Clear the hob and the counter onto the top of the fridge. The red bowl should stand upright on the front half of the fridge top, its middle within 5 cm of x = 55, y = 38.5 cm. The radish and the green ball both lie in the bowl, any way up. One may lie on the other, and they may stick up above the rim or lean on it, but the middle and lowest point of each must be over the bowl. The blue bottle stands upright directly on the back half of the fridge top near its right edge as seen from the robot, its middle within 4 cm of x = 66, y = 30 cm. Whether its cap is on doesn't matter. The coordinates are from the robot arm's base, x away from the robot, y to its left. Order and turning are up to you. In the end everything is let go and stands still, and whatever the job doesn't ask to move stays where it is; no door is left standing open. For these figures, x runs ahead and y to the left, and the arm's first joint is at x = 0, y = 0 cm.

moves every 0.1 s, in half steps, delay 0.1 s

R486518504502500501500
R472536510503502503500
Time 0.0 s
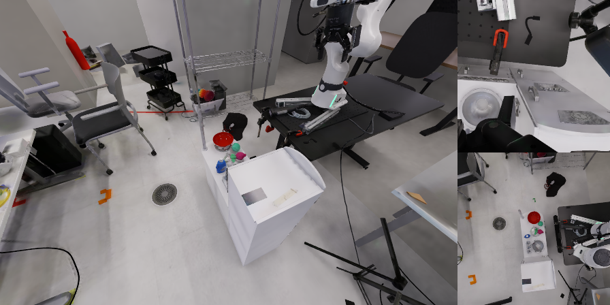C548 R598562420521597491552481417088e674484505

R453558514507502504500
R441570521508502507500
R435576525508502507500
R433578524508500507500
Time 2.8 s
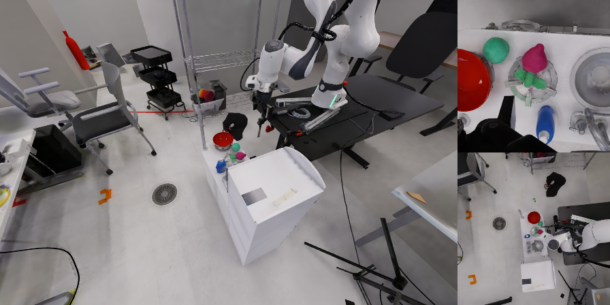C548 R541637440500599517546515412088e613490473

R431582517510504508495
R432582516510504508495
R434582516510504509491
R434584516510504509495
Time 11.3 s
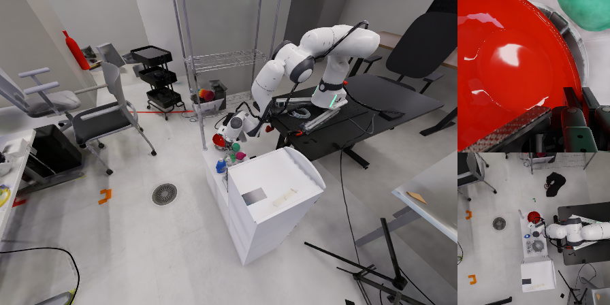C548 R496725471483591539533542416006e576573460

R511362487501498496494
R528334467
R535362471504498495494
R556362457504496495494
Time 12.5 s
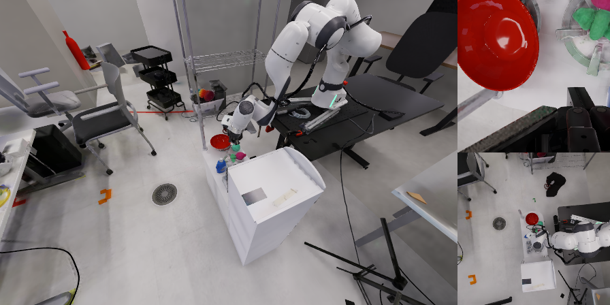C548 R503688445481592535542539418000e584538448

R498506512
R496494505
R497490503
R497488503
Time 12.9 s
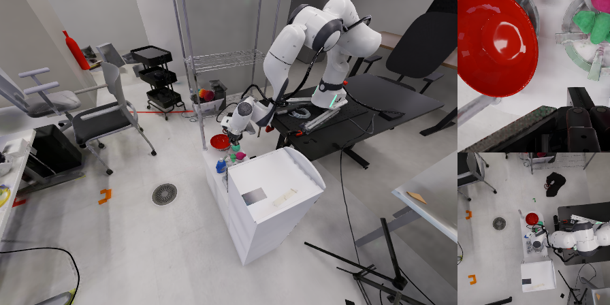C548 R503690446482592534542539418000e583540449

R498490506
R500490506
R500490506
R494506519504502501514
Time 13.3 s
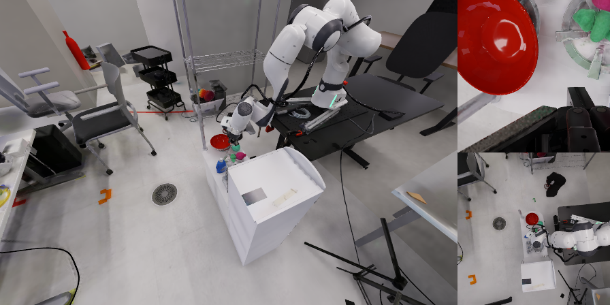C548 R503690446482592534542539418000e583540449

R486524529504506501508
R478544541504510501517
R472560546503512503507
R476558536503510503509
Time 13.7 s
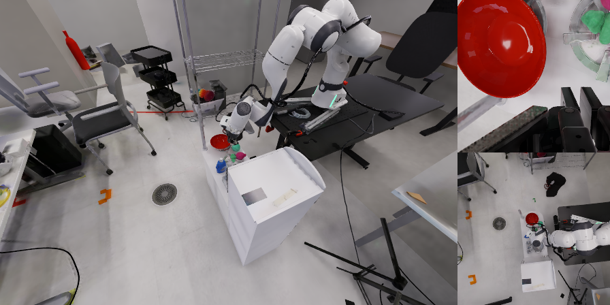C548 R502691449482592535541540418014e582542450

R475558530503510503509
R476552522503510503508
R477546518503510503507
R480542517503510503505
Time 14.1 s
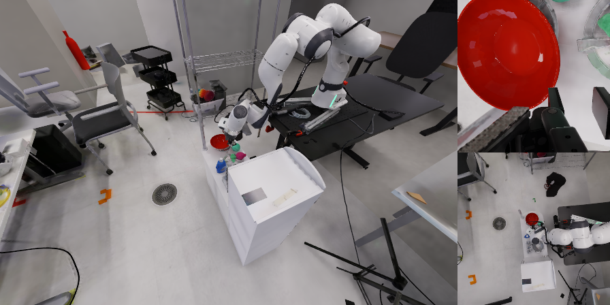C548 R499698455483591537539541417027e580548452

R483538513501510503506
R486534512501510503505
R488532511502508501500
R491526508502508501500
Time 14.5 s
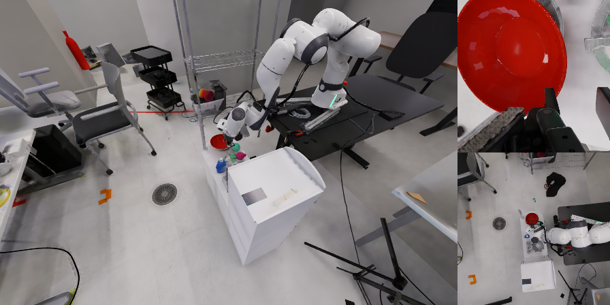C548 R497701457483591538537542417033e579552452

R491526508502508501500
R491526508502508501500
R493526508502508501500
R496522507502508501500
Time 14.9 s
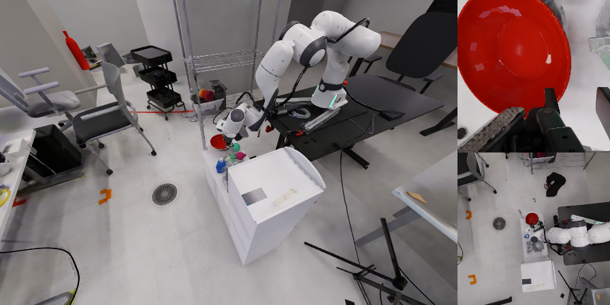C548 R496703458483591539536542417033e578555453

R496520505500508500500
R497516503500506500500
R499514504500506500500
R499514502500506500500
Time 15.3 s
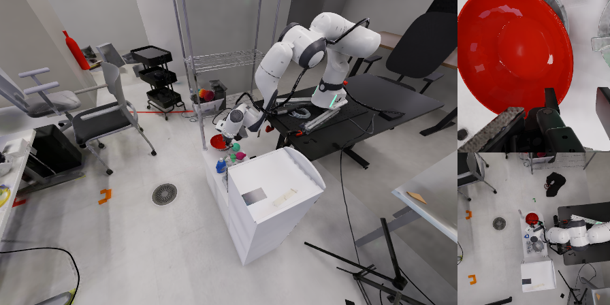C548 R495704458483591539536542417033e578556453

R502514501500506500500
R500512500
R500508500
R500504500
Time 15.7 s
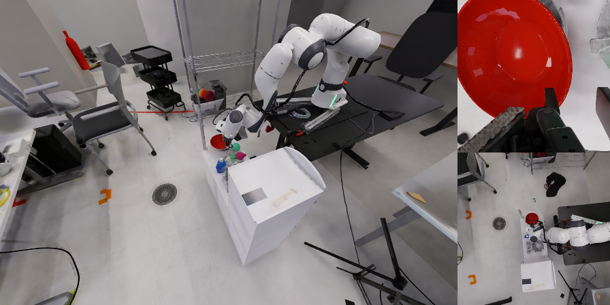C548 R495706459484591539534542416033e578557453

hold
hold
hold
hold
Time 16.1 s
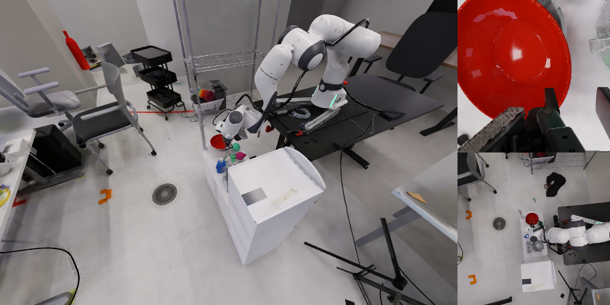C548 R495706459484591539533542416033e578558453

hold
hold
hold
hold
hold
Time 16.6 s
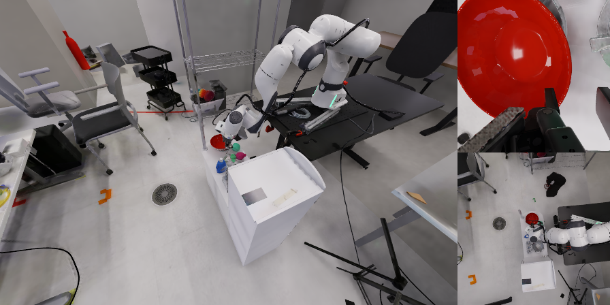C548 R495706458484590539534543416033e578559453

hold
R499518508
R498536514
R496556520
R491570520
R487560515
R481558513
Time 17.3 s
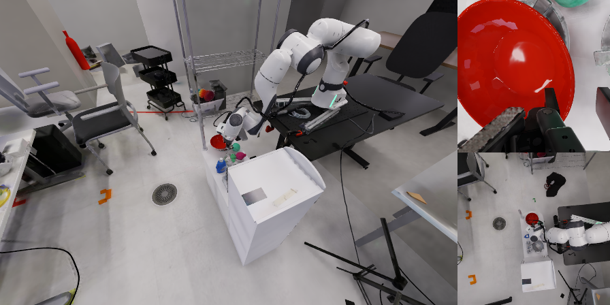C548 R496712462485590541533543416033e578563453

R478550510
R476544509
R477540507
R479536508
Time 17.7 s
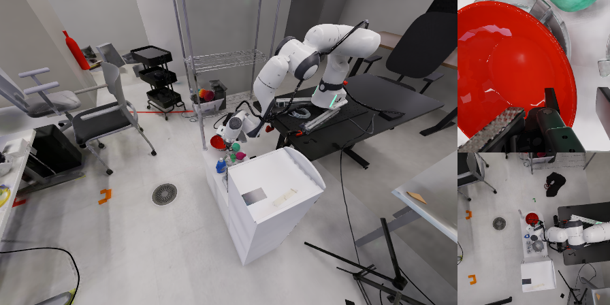C548 R496718464485590541533544416033e577569455

R479532506
R482528505
R482526505
R484526505
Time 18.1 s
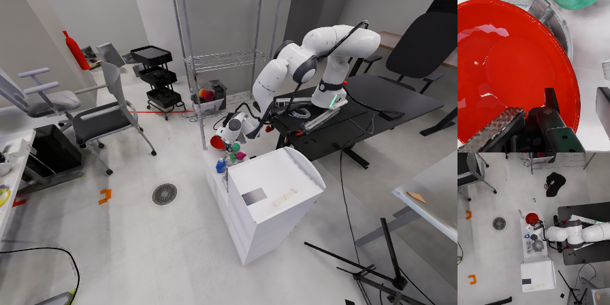C548 R495721465484590541532544416033e577573457

R486524504
R486518504
R487514502
R487510500
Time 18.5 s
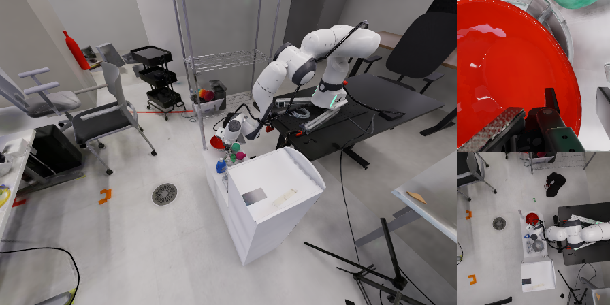C548 R494724466484590541532544416033e577576458

R489508501
R491508501499498497467
R493506502499498497467
R496506499499500497470
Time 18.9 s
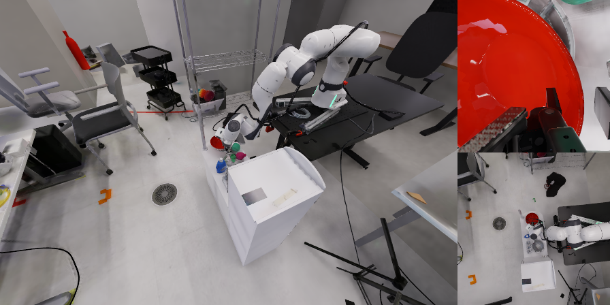C548 R493724466484590541533544416026e577577458

R499506496498500499480
R502504494498500499490
R504502495498500499494
R504502495499500497494
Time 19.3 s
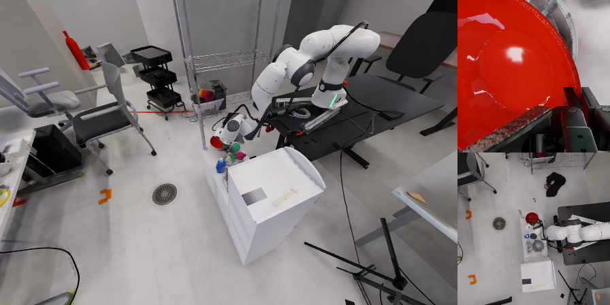C548 R492724466484590540533543416006e577578459

R505502497498500499494
R505502497
R505502497
R505502497
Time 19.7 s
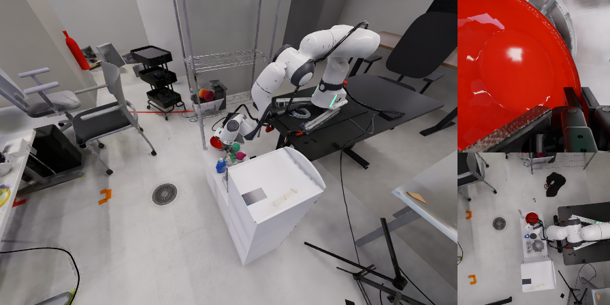C548 R492724466484590540533543416006e577577459

R505502497
R505502497
R504502499
R504502499
R504502499
R504502499
R504502499
R504500499
R504500499
R504476499
R504450499
R506406494501500498494
R509362490
R520332471506496496494
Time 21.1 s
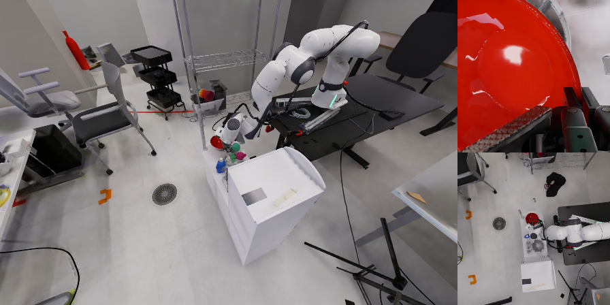C548 R493721464484591538533541415006e577573458

R523358476506496496494
R541358465508494496494
R559366456508494496494
R569362443509492497494
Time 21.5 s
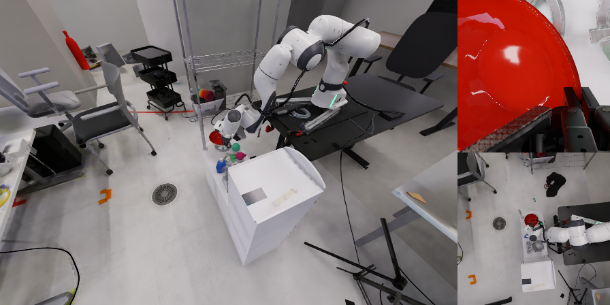C548 R494703456483592536535540415006e579555453

R575356432509492497494
R576350430509492499494
R575346432510494501494
R574346436510496501494
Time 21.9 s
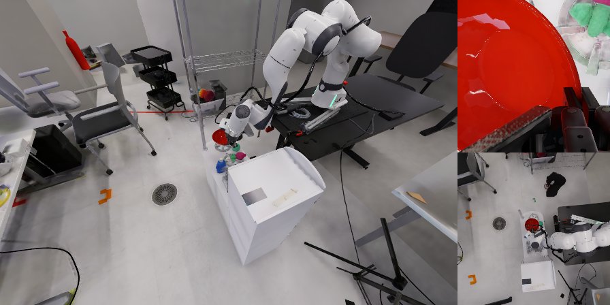C548 R502690442483592535541539418006e584541447

R571348437510496501494
R569350438508496502494
R569352438508496502494
R569354438508498502494
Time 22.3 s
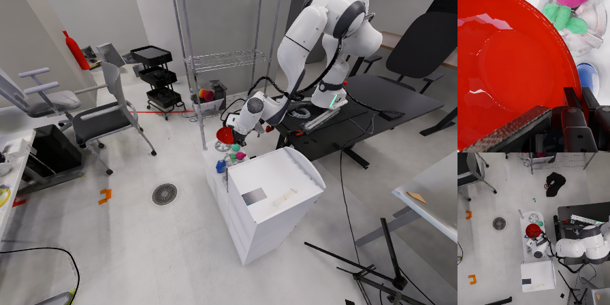C548 R512672427481592535546540420006e594526443

R567356438508498502494
R565356435507498504494
R563358436507496504494
R560360438507496504494
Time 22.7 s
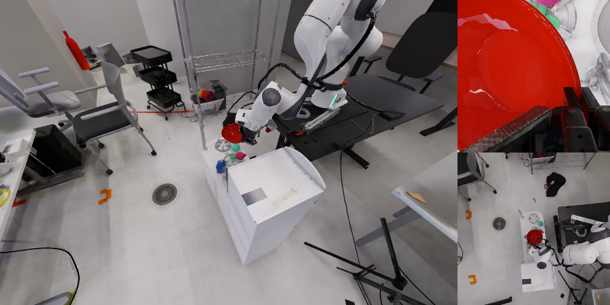C548 R521655412480592534550540423006e603515442

R557368441507498504494
R553376446505500504494
R550390451504500506494
R545402454504500506494
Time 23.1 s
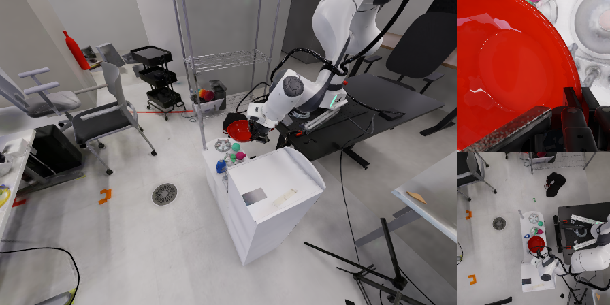C548 R531638398478592534554540426006e612506444

R543416453505502504494
R539426452505502504494
R537434445505504504494
R536440440504504506494
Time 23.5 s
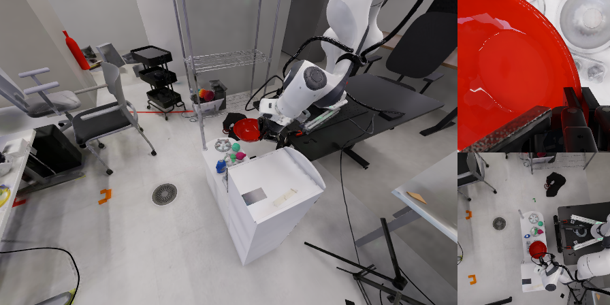C548 R538630389477591533557540428006e617503444

R536446436503504505494
R536452434503504505494
R535460432503504503494
R533468431505504504494
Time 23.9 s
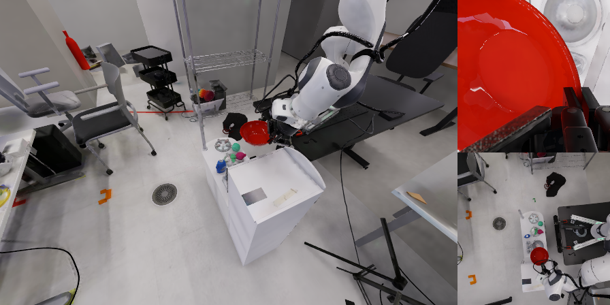C548 R546625378476592532559540430006e620503442

R533480426505504504494
R531488424504504506494
R530494421504504506494
R530496421504504506494
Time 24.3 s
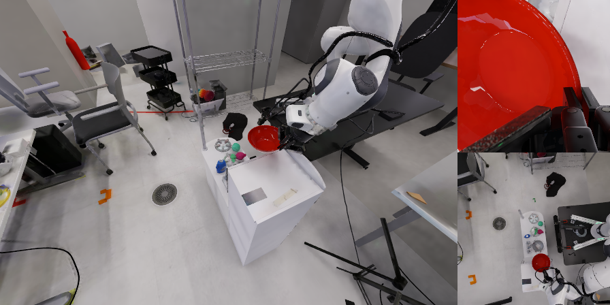C548 R553624366475592531561540431006e622505438

R528496421504504506494
R528496421504504506494
R526496420504504506494
R526496422504504506494
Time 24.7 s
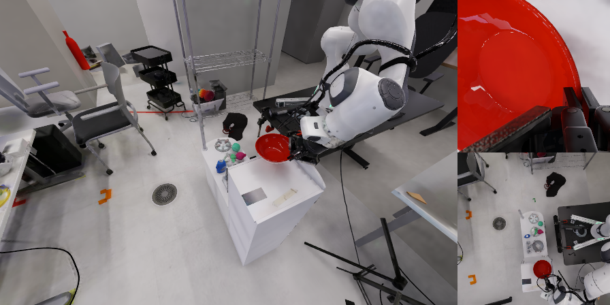C548 R561625354474592530563540433006e623510432

R521502429504506506494
R517508436504506506494
R511516447504506506494
R505520458504508508494
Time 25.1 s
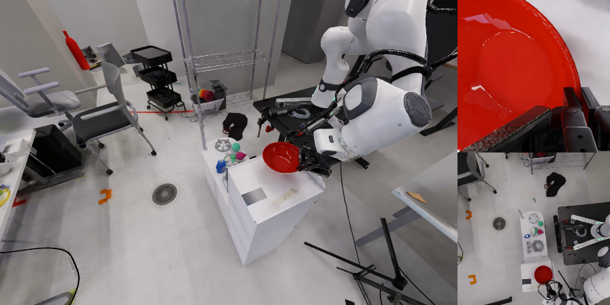C548 R567628344474592530565540435006e624517426

R499516470502508507494
R494514479502508507494
R492508485503508505494
R492504487502508507494
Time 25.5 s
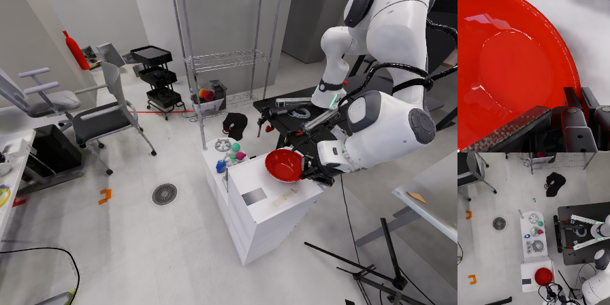C548 R569633340474592530565540436006e625523423

R493502489502508507494
R492498491502508507494
R492498491502508507494
R494502494502508507494
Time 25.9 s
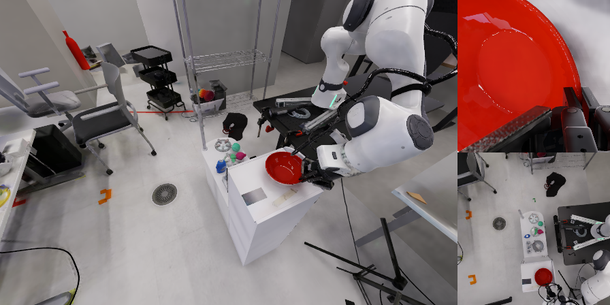C548 R569635338474592530565540435006e624525422

R494506494502508507494
R493504496503508505494
R493504496503506505494
R492502498503506505494
